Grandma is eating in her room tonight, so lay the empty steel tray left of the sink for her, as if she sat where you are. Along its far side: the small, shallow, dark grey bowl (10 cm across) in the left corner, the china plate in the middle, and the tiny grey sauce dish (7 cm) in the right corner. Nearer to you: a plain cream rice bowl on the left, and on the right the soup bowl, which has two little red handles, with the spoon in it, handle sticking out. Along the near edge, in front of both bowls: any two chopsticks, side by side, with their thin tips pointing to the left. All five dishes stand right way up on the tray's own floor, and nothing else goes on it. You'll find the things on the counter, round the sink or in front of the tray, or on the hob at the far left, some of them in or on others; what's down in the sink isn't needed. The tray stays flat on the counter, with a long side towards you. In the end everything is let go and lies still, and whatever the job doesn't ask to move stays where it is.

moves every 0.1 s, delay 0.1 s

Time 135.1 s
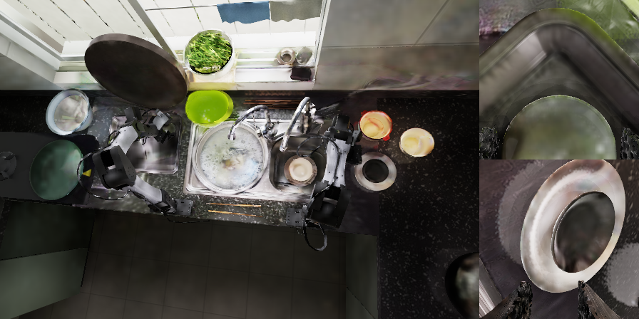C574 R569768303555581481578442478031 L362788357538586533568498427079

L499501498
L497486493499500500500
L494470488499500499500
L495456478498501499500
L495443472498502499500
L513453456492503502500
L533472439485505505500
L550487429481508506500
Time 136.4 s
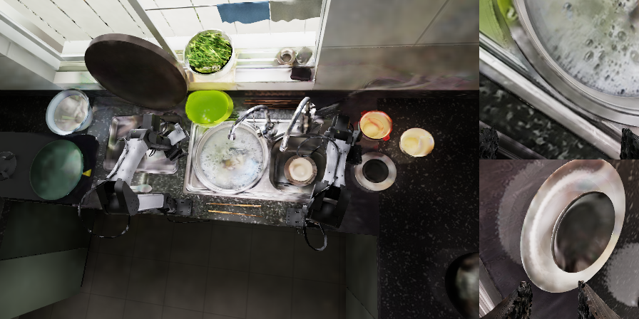C574 R569768303555581481578442478031 L389772326536593505548486414079

L543490449490507517500
L541491454492506518500
L540488459497505518500
L542487462500505518500
L544489459502505519500
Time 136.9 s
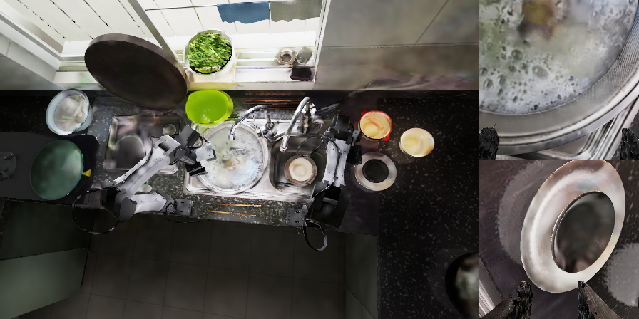C574 R569768303555581481578442478031 L413769305520597489529483406079

L545490459504506519500
L547491458506507518500
L548491458508507517500
L549491457510507515500
L550491458511507513500
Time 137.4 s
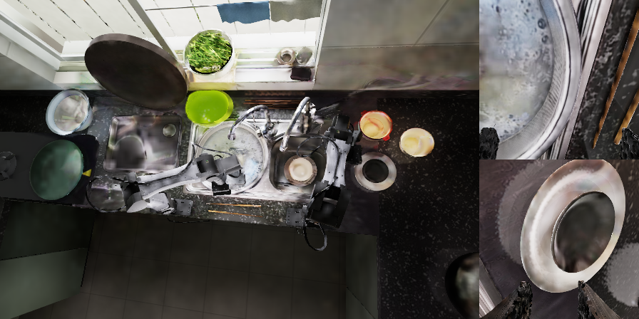C574 R569768303555581481578442478031 L439767284501599488509488401079

L550494460511506509500
L550498462511506507500
L531513477509503505500
L515526490507501503500
L495526503506498504500
